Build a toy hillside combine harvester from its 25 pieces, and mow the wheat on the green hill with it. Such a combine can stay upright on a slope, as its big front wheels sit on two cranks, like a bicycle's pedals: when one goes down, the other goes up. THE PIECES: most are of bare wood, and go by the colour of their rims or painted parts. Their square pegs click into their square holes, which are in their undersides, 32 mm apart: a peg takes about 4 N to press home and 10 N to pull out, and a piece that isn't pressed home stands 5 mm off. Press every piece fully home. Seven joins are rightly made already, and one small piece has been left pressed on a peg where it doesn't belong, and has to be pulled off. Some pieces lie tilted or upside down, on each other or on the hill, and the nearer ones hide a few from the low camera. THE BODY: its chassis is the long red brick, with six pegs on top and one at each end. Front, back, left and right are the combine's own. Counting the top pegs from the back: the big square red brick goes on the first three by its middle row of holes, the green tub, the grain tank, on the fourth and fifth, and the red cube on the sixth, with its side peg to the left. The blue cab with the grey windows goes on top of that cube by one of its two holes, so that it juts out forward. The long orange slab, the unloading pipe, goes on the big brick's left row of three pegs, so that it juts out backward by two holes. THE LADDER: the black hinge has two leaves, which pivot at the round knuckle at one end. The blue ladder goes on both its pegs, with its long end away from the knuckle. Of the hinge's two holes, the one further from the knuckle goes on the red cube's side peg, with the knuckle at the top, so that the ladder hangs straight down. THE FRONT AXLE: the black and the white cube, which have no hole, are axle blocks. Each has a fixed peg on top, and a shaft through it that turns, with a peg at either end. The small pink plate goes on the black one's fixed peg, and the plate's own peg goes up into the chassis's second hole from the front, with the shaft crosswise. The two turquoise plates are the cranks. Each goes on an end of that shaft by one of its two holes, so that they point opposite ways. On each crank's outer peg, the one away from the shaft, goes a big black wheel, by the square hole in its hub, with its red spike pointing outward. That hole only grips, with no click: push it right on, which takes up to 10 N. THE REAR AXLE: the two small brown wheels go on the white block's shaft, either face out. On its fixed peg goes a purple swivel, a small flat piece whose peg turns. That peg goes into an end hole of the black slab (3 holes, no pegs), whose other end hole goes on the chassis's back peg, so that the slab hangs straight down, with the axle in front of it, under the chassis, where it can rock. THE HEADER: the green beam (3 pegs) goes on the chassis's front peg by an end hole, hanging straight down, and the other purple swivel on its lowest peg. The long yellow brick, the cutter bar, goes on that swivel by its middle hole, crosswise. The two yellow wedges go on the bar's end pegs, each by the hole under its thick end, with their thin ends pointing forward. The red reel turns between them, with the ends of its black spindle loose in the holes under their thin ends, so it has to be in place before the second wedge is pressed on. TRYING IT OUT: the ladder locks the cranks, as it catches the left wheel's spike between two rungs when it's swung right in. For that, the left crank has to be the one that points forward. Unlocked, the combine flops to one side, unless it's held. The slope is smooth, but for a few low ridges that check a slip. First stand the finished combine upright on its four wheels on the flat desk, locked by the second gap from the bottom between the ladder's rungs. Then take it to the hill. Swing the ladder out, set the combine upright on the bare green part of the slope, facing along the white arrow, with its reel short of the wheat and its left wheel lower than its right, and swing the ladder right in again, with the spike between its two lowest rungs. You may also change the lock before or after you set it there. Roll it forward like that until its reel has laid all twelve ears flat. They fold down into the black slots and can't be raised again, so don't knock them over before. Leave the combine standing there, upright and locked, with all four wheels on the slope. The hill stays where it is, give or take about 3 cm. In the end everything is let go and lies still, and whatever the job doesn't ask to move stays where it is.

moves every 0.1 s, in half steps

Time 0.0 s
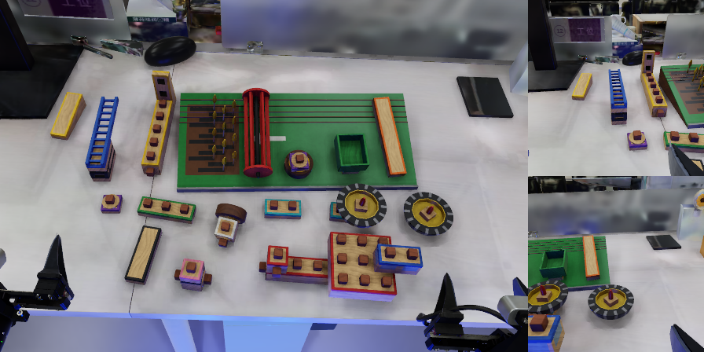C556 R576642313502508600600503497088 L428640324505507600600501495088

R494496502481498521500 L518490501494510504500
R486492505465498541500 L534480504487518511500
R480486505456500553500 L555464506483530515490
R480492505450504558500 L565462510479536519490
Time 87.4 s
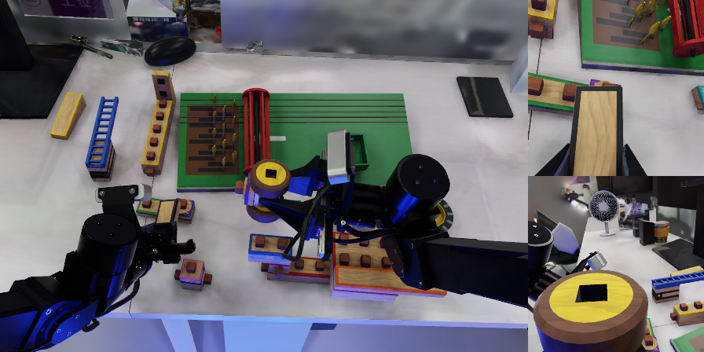C556 R505630337401495511511510599031 L470662343531554578591460491031

L566430530499494424490
L566428526497498422490
L564422522495500422490
L561420518493504422490
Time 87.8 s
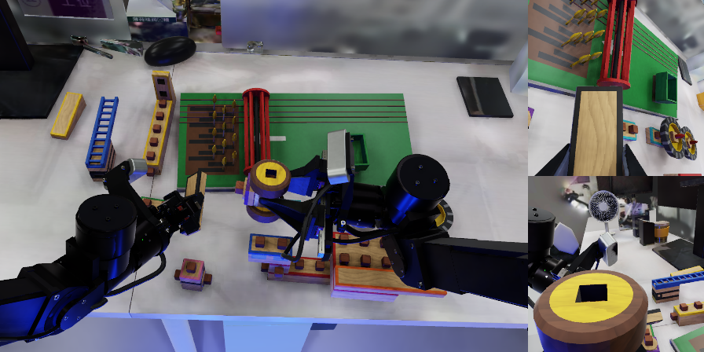C556 R505630337401495511511510599031 L482650347551536578563422494031

L557418514491508426490
L553420508491512430490
L544428503490512439490
L536434500490514447490
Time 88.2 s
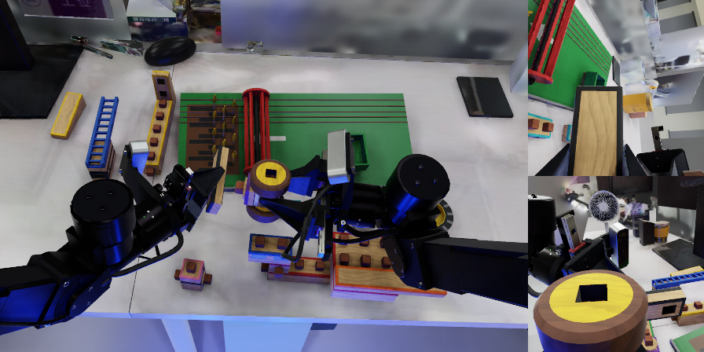C556 R505630337401495511511510599031 L491637349567517573526404498031

L528444498493512456490
L524452496494512464490
L514470499497508480490
L508482499499504492490
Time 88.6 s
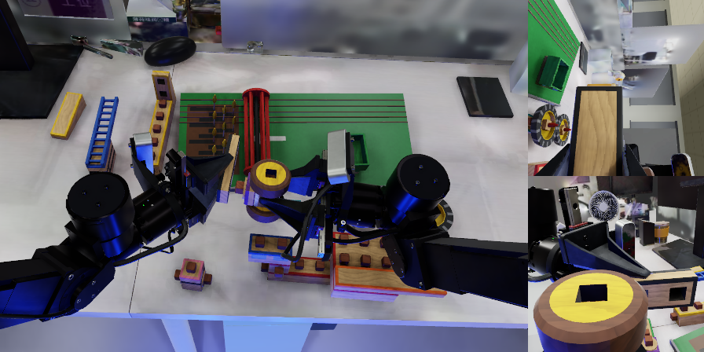C556 R505630337401495511511509599031 L494631349572507569509400501031

L504492500
L502494500
L502494500
L502494500
L502494500
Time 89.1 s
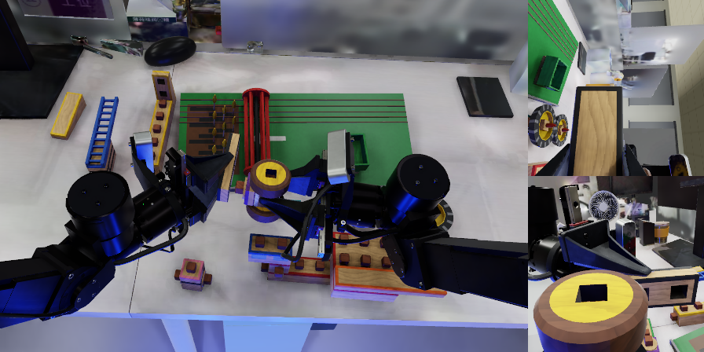C556 R505630337401495511511509599031 L494630349572506569508400501031

hold
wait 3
R498502502
R494504502
R494504502
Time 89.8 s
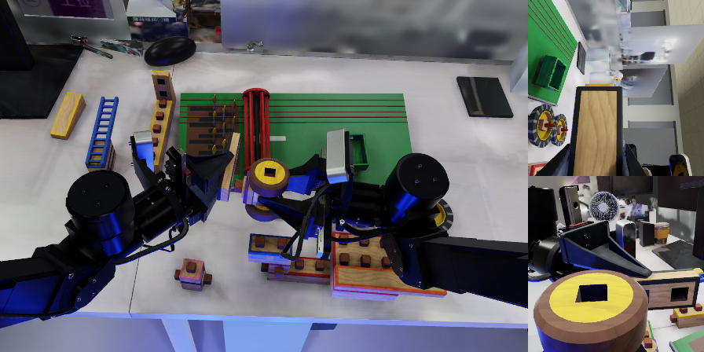C556 R504630337401495511511509599031 L494630349572506569508400501031

R494508502
R496508504
R498506502
R500506502
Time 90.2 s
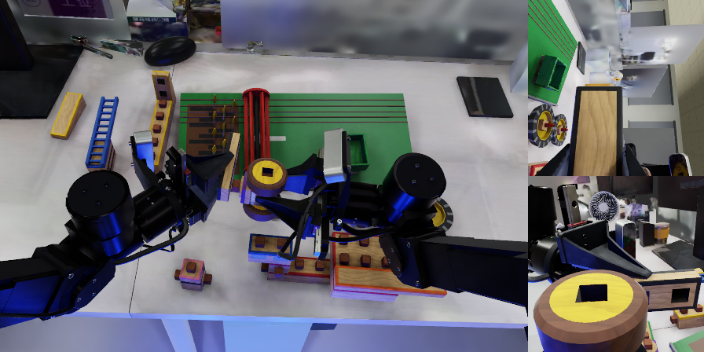C556 R504630338401495511511509599031 L494630349573506569508400501031

R500506502
R498506502
R496504500
R496502500
R496500500
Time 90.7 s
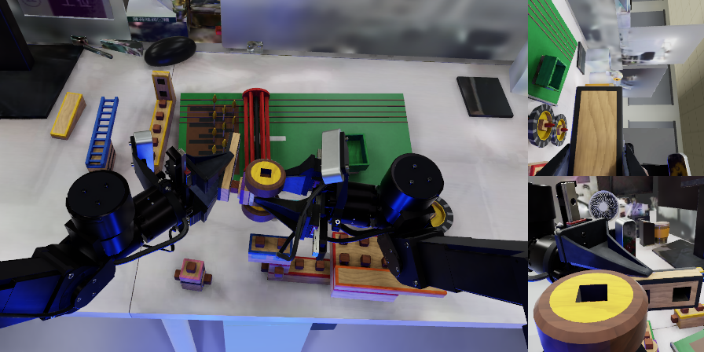C556 R503630338401495511511509599031 L494630349572506569508400501031

R496500502
R494500502
R496502502
hold
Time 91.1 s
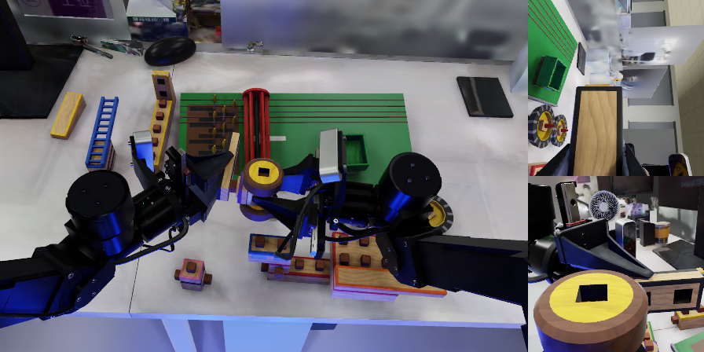C556 R502630338401495511511509599031 L494630349572506569508400501031

hold
hold
R496500500492500503490
R492500501484500505490
R490500501488500505490 L504500496500504498490
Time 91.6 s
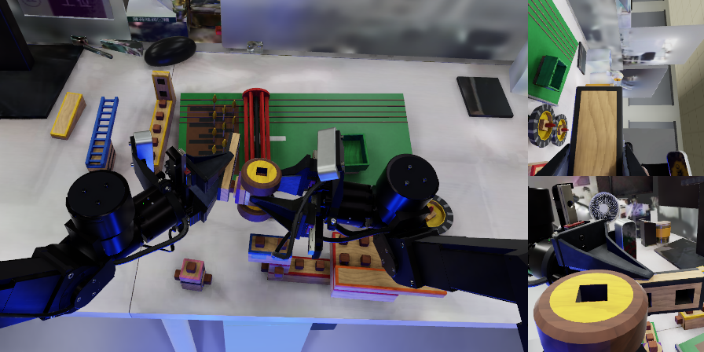C556 R502630338401494511510513599031 L494630349572507569508400501031

R488498499494498502490 L508500493
R486496497 L513500489500508498490
R486498495 L517500487500510500490
R486498495 L519502483500512500490
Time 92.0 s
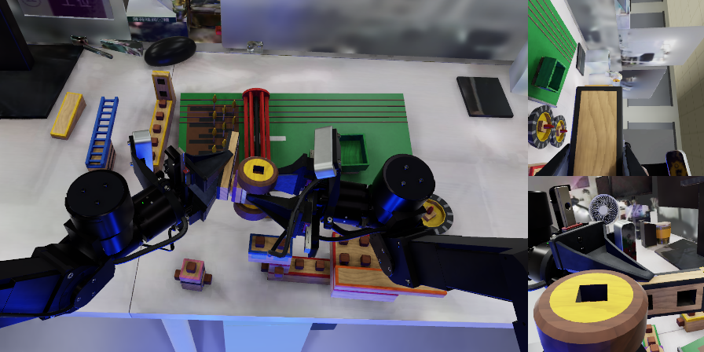C556 R500630338401493512511514598031 L494630349572506569507400501031

R487498493 L523504480500514500490
R487498491500496500490 L525504478498514500490
R485498491 L528504476498516500490
R485496489 L532504472498518500490
R483496487500494502490 L534504470498520500490
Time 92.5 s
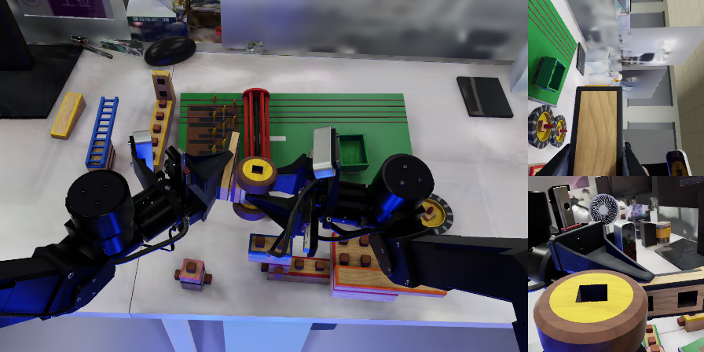C556 R500630338401493512511515598031 L494630349572506569507400501031

R481494487500494502490 L538506467498522500490
R479494485500494502490 L542506465498524500490
R500500500500500500490 L500500500500500500490
hold
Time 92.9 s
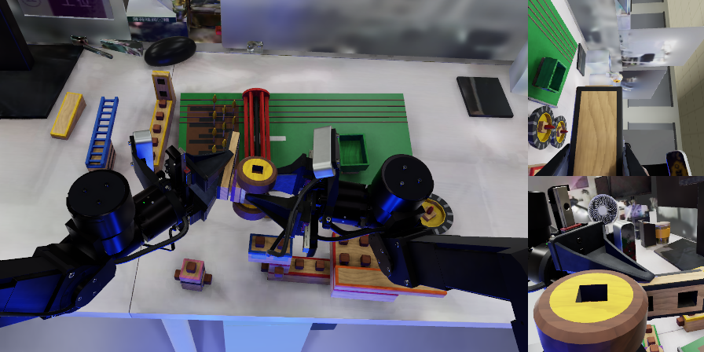C556 R500630338401493512511515598031 L494630350572506569508400501031

L504502498
L504502498
R502500498 L500500498
R506500498 L496500498
R506500498
R504500498
R504502498
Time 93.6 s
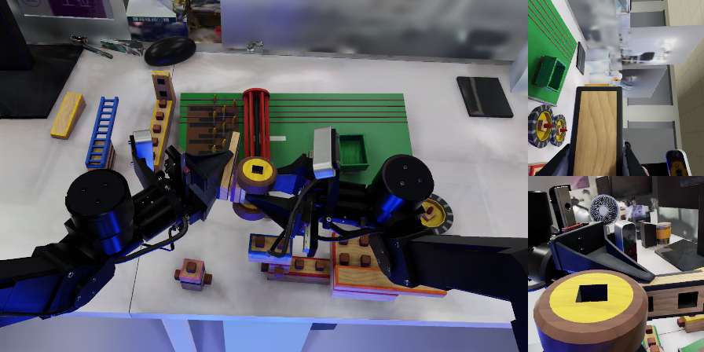C556 R500630338401493512510514598031 L494630349573506569508400501031

R504502498
hold
hold
hold
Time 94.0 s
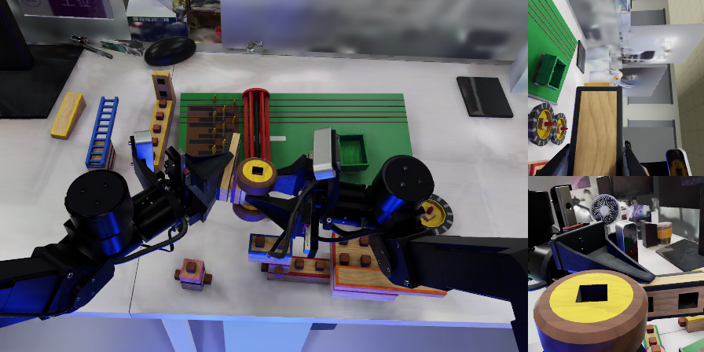C556 R500630338401493511510514598031 L494630349573506568508400501031

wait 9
R500500500498500500519
R500500500498500500519
R500498502500500500515
L504500498
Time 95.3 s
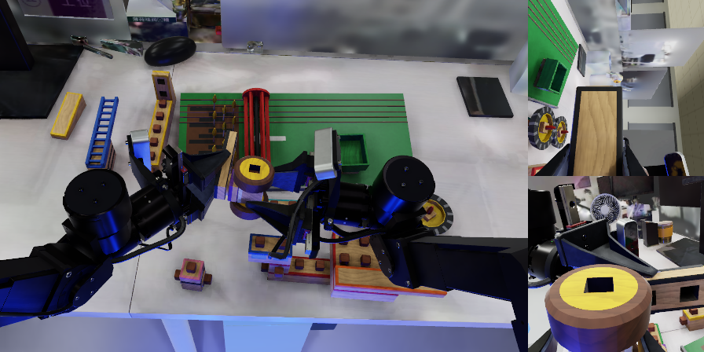C556 R501631338401493511510515598048 L493630350572506569508400501031

L504500498
L504500498
L504500498
R518502499 L504500498
R536504498
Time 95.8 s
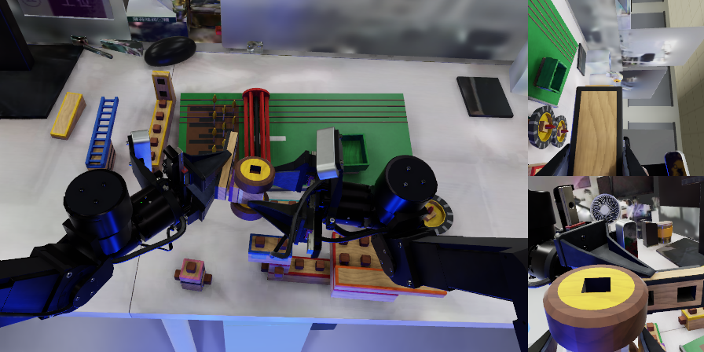C556 R502631338401493511510515598048 L494630349572506569508400501031

R554506504500504498500
R561506514500508498500
R559512540496520494489
R554516560493530490488
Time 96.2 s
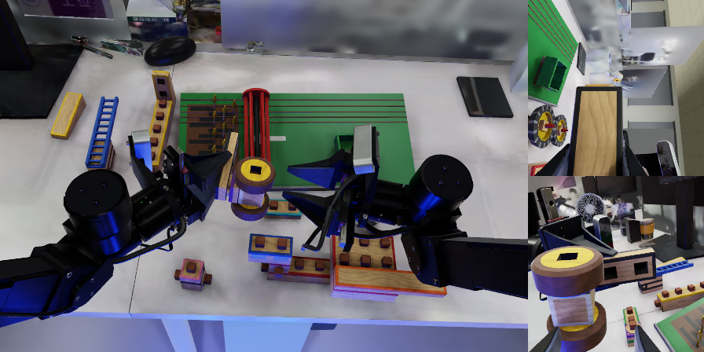C556 R514632343402496521520517597041 L494630349572506569508400501031

R562524582489540485488
R568530592489544479494
R584542588484546471500
R596550582482546467500
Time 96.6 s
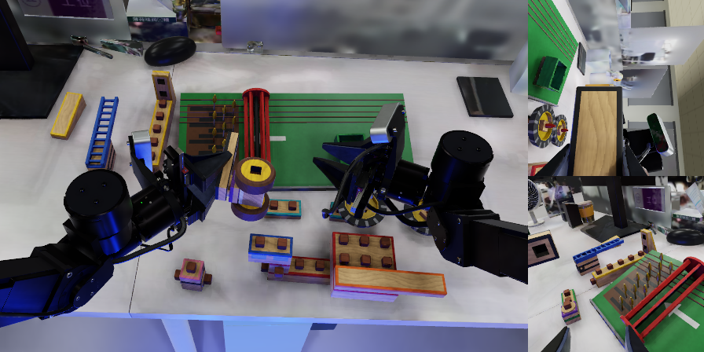C556 R528637360413512547549519585033 L494630349572507569508400501031

R606556561479542461500
R611560544477540457500
R614560520475534454500
R617560504471530454500
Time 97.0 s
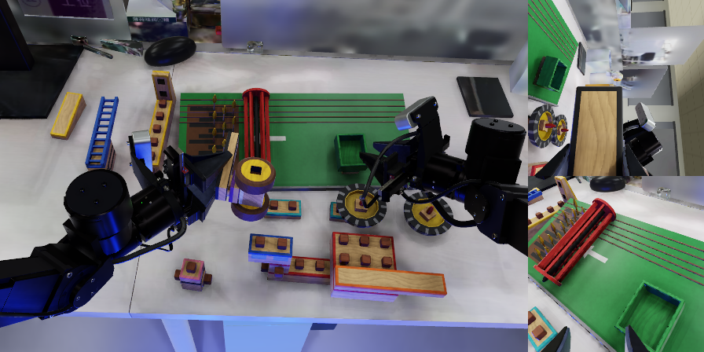C556 R550647368435542563573514566033 L494630349572507569508400501031

R617556478467522452500
R616552460465516452500
R602544443463510456500
R592536434461506461500
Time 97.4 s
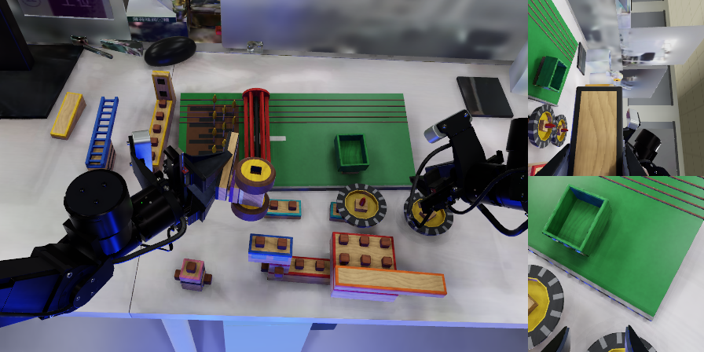C556 R572655361459571557583504555033 L494630349572506569508400501031

R573528431464500468500
R561524432466496474500
R529534458477496484500
R505544486485496491500
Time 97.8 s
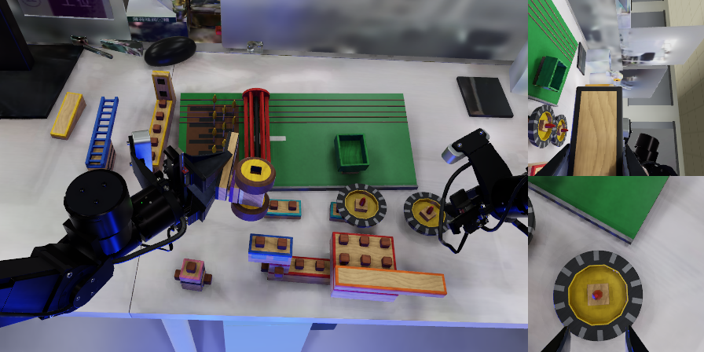C556 R582659352471585543584500555033 L494630349572506569508400501031

R496534498492498497500
R496520498
R498506498
R498506498
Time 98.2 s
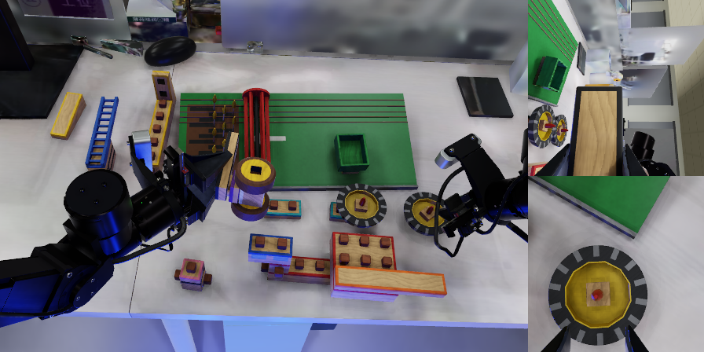C556 R582662352472587541583500555033 L494630349572506569508400501031

R498506498
R498506498
R498506498
R498504498
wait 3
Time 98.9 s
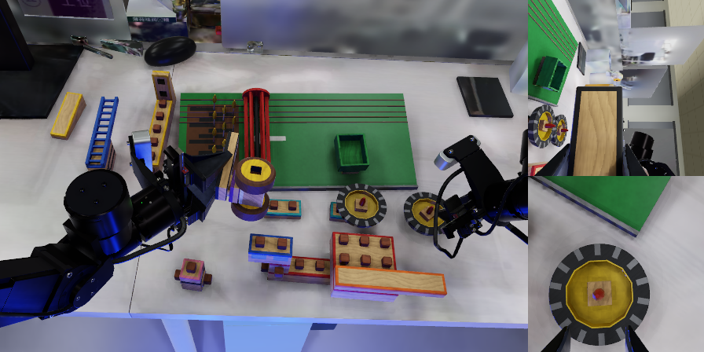C556 R581663351472587541583501555033 L494630349572506569508400501031

hold
hold
R493512509502496502500 L486494499
R487526515502494502500 L474488500
R485534517 L456484497
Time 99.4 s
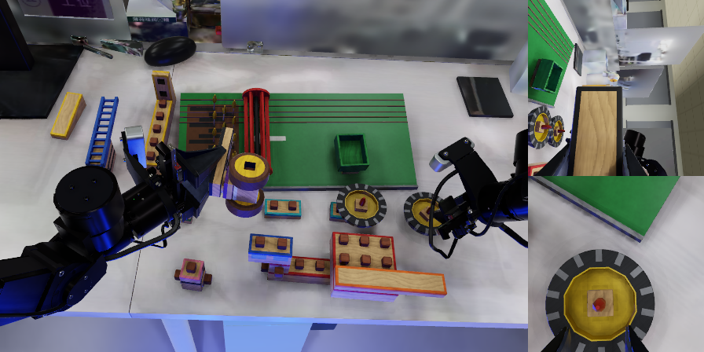C556 R580666353470587540582502557033 L491628349573505569507400500031

R485532519 L449488491
R489526517 L451492489
R493522515 L457496487
R497514510 L475504492
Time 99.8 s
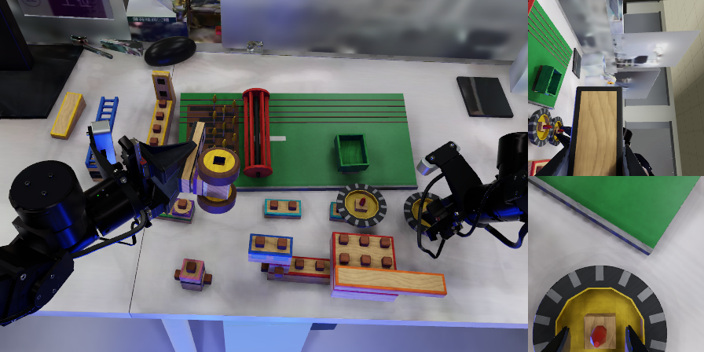C556 R578671356469586540581502558033 L482624348572505569507400500031

R497510508 L492506495
R498504504 L500510496
L498508498
L498508498
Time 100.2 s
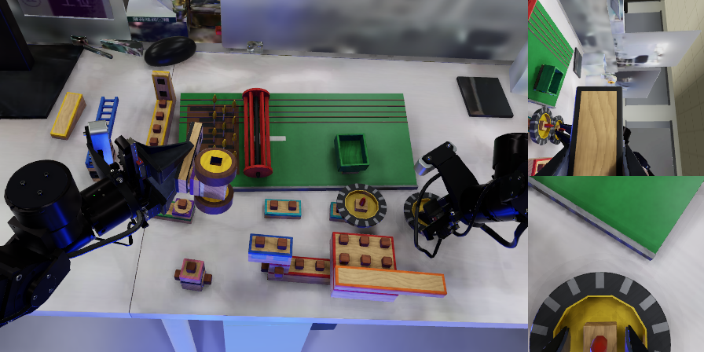C556 R577672356469586540581502558033 L482624348573505569507400500031

L498506498
R504500500500502498467 L498506498
R502500500500500498467
R502500500500500500481
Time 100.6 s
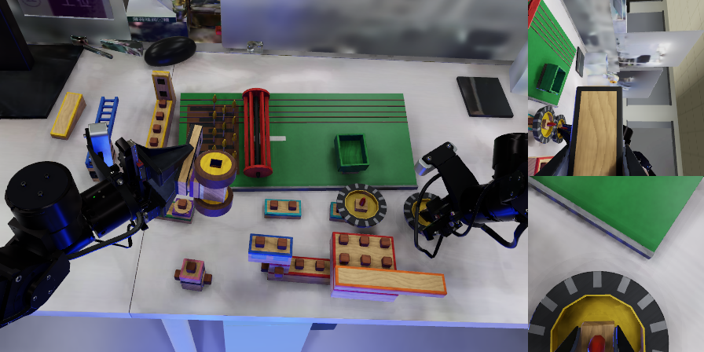C556 R577672356470586540581501558019 L481625348573506569507400501031

R500500500500500500481
R500500500500500500481
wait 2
R502482502
R502462502
R488442507500494500490
R477430510502488500490
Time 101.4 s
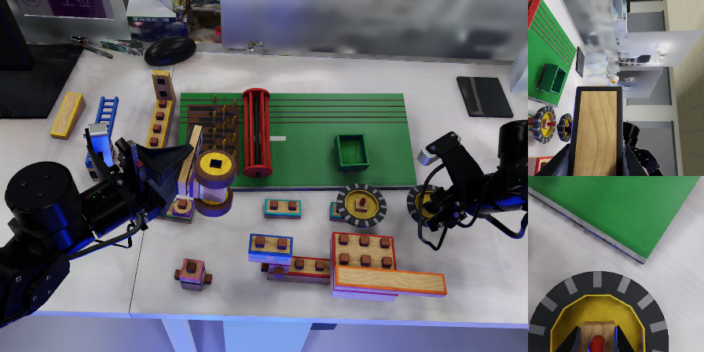C556 R577666358470587540581501559019 L481625348573506568507400501031

R451436511502476500490
R431442515500466500490
R403452515500456502490
R388464510498450502490
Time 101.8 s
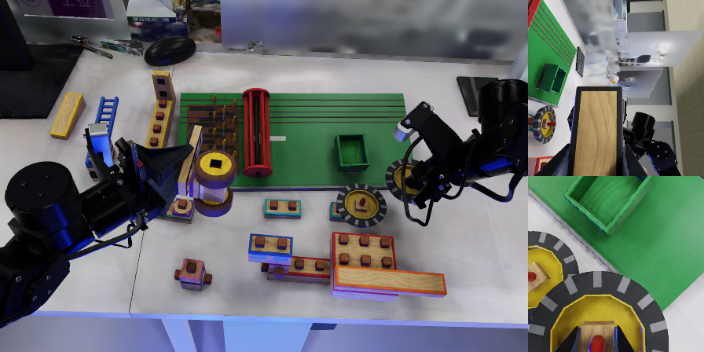C556 R563655362463586534566499575019 L481625348573506568507400501031

R372476501496442502490
R365480497498438502490
R367494487498440502490
R375504483498444502490
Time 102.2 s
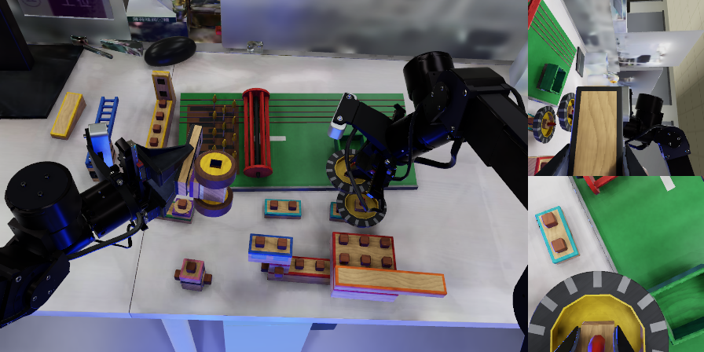C556 R538653362453587517533500594019 L481625348573506568507400501031

R392512479498452500490
R406518478498456502490
R424522479498464502490
R435526480500470502490
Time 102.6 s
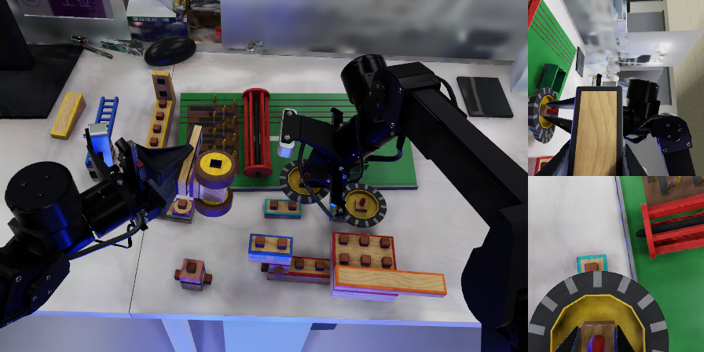C556 R521657359451587503508501600019 L481625348573506568507400501031

R459530487500482502490
R476532494500490504490
R492522499500496504490
R500512500
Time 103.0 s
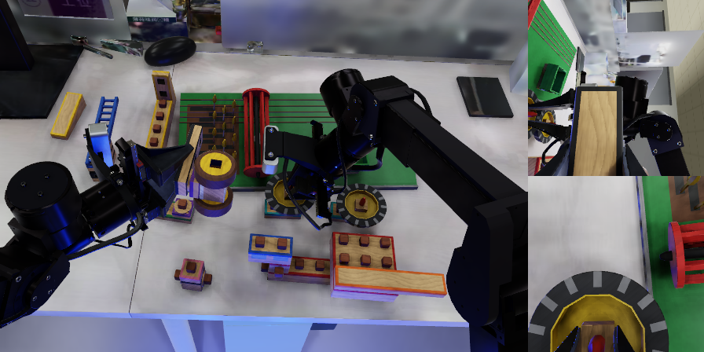C556 R517663358451587500502501600019 L481625348573506568507400501031

R502502500
R500500500
hold
R496498498
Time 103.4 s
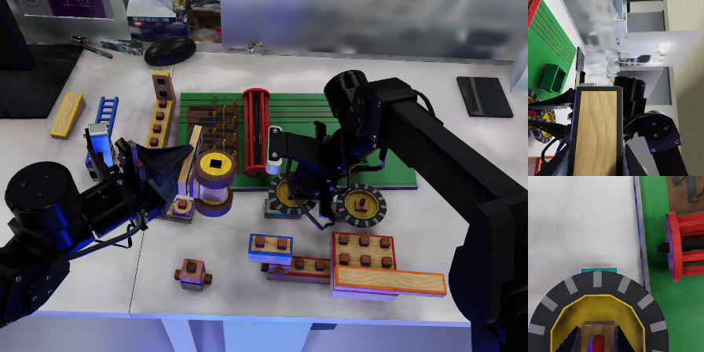C556 R518664358451587501503500600019 L481625348573506568507400501031

R496498498
R496496496
R496496496
R496496496
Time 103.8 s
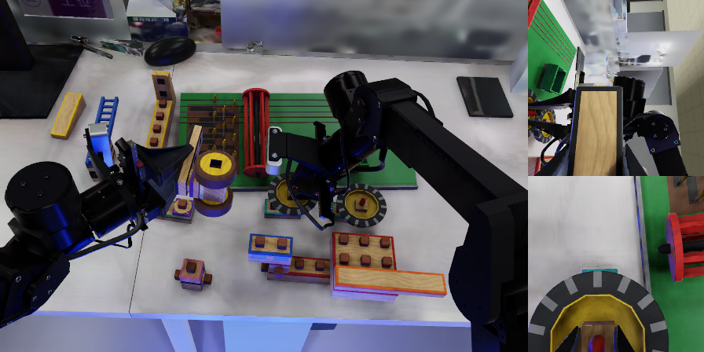C556 R518664358451587501502500600019 L481625348573506568507400501031

R498496498
hold
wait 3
R502502500
R504506500
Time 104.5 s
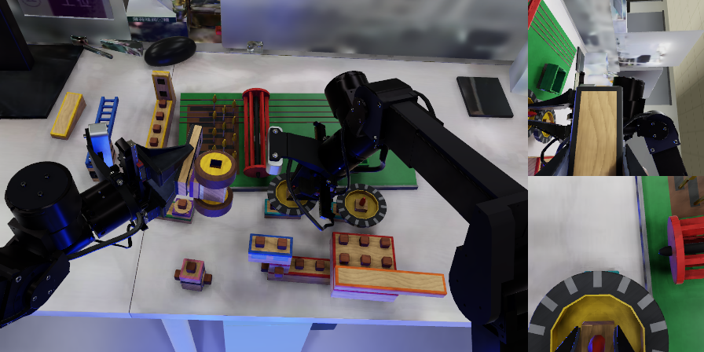C556 R518664358450586500502501600019 L481625348573506568507400501031

R504508500
R504506500
hold
hold
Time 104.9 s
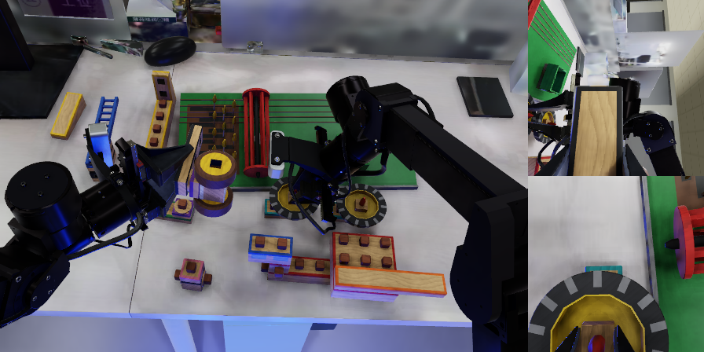C556 R519666357450587499502502600019 L481625348573506568507400501031

R498494502
R498496502
hold
R500502500
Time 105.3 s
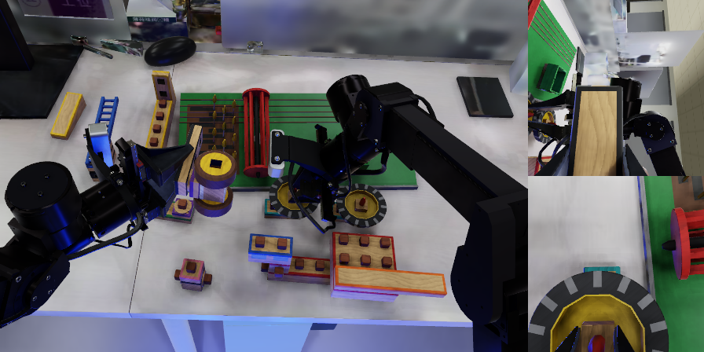C556 R518665358450586500502501600019 L481625348573506568507400501031

R500504500
R498504500
R498504500
R500506500
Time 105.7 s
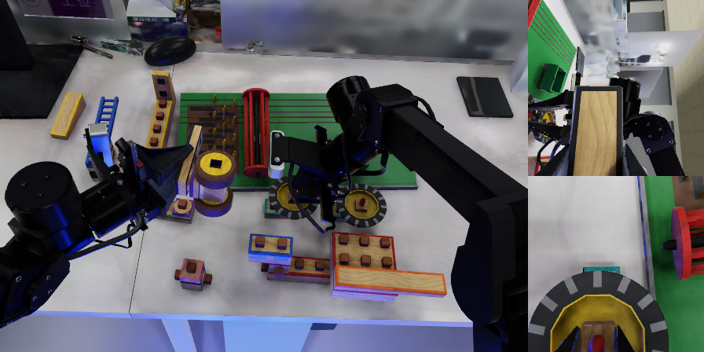C556 R518666358450586500502501600019 L481625348573506568507400501031

R500504500
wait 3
R500504500
R500508500498498502490
R502514498
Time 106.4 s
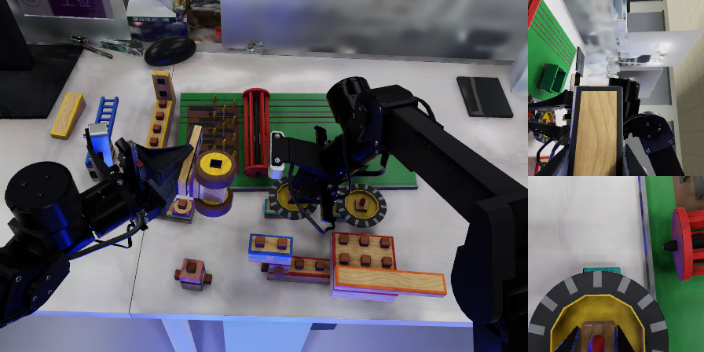C556 R518666358449586500501500600019 L481625348573506568507400501031

R504522496496500498490
R504522496
R504524496496500494490
R506530494494500494490
R508532493494500494490
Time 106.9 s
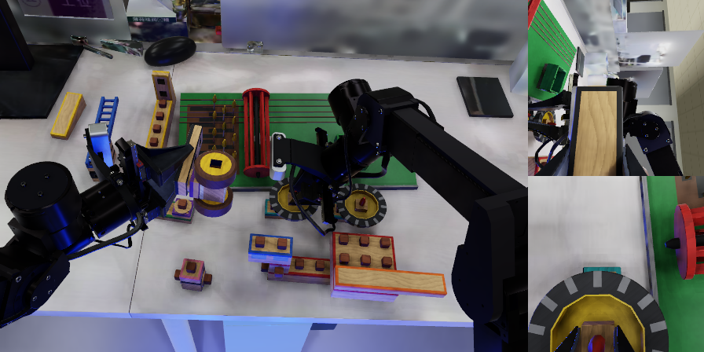C556 R519667358448585500501501600019 L481625348573506568507400501031

R509536491493500492490
R509542489493500488490
R513548489491500487490
R515550487489502485490
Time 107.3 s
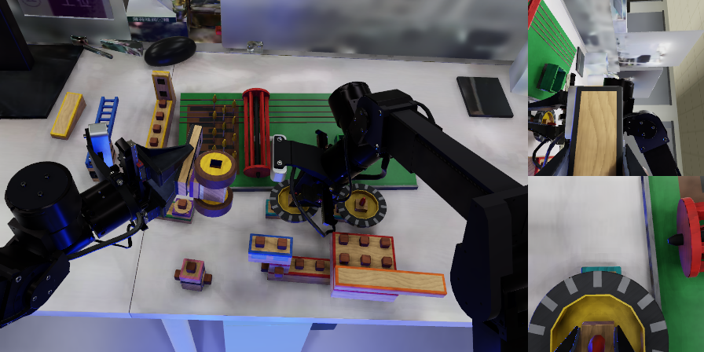C556 R519668358448585499501502600019 L481625348573506568507400501031

R515548483489502487490
R517552483487502485490
R519558481487500483490
R521562479485502481490
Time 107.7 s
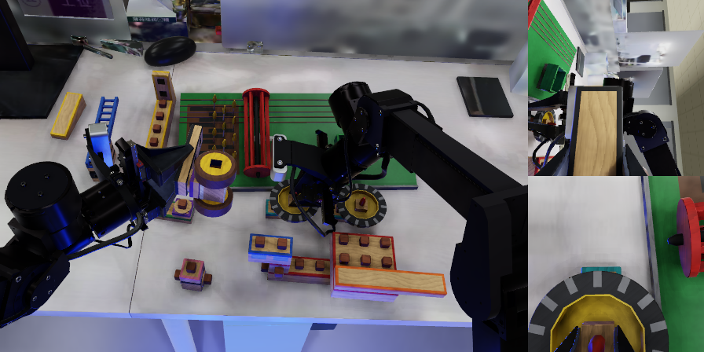C556 R519668358448585499501502600019 L481625348573506568507400501031

R522566476485502481490
R524572474483502479490
R500500500500500500490
hold
